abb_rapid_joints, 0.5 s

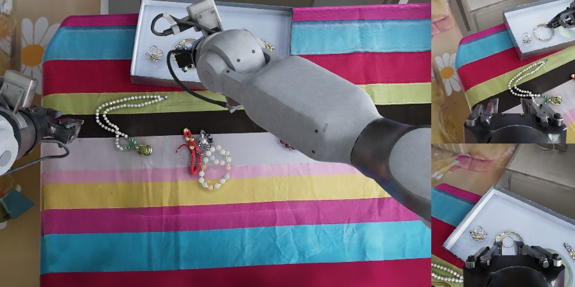R joints 25 81 -85 54 120 -29 20, 740 41 51, 52 24 -82, 41 -91 -1, 20. L joints -56 -42 116 -96 -115 24 -7, 584 247 102, 45 -21 -87, -42 -91 0, 39. Camera 170 13 1119, 33 -1 -94, -4 -100 0
T_ROB_R: MoveAbsJ [25.1,81.1,-85.1,53.8,120.1,-29.1,20.0], vmax, fine, tool0;
T_ROB_R: g_MoveTo 19.9;
T_ROB_L: MoveAbsJ [-56.5,-41.9,115.5,-96.1,-115.3,23.8,-7.0], vmax, fine, tool0;
T_ROB_L: g_MoveTo 39.2;

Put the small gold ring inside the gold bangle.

T_ROB_R: MoveAbsJ [21.4,83.6,-86.7,48.0,118.1,-27.5,16.8], vmax, fine, tool0;
T_ROB_R: g_MoveTo 32.4;
T_ROB_L: g_MoveTo 39.9;
